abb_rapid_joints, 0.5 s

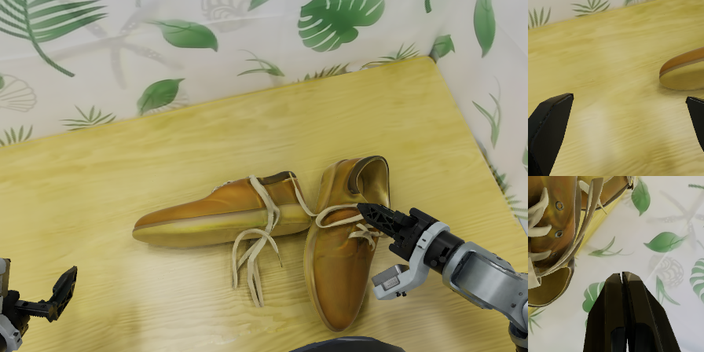R joints -6 -37 -20 -33 -59 -42 39, 279 -139 164, 77 49 -41, 5 60 80, 0. L joints -7 68 42 -19 -50 69 -35, 287 291 182, 76 -28 -59, -34 -94 0, 81. Camera 110 43 731, 40 -9 -91, -23 -97 0
T_ROB_R: MoveAbsJ [-5.8,-37.0,-19.9,-33.3,-59.3,-42.3,38.8], vmax, fine, tool0;
T_ROB_R: g_MoveTo 0.0;
T_ROB_L: MoveAbsJ [-6.9,68.1,41.6,-18.6,-50.1,69.1,-34.7], vmax, fine, tool0;
T_ROB_L: g_MoveTo 81.4;

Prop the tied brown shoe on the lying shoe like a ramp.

T_ROB_R: MoveAbsJ [-15.2,-50.4,-15.3,-18.9,-52.0,-50.7,39.7], vmax, fine, tool0;
T_ROB_L: g_MoveTo 81.5;
